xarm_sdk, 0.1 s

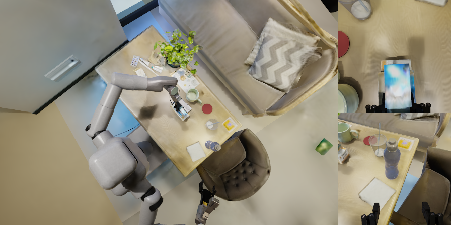R 253 -447 307, 75 29 -59, 35 -94 -1, 70. L 484 30 140, 0 -50 -87, -100 1 0, 33. Camera 275 -44 1366, 10 9 -99, 74 -67 1
right.set_servo_cartesian([253.0, -446.7, 306.9, -179.3, -53.9, 20.2])
right.set_gripper_position(850)
left.set_servo_cartesian([484.4, 30.2, 140.2, -179.8, -29.9, -90.6])
left.set_gripper_position(401)

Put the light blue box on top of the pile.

left.set_servo_cartesian([483.3, 30.1, 138.0, -179.8, -29.9, -91.0])
left.set_gripper_position(727)
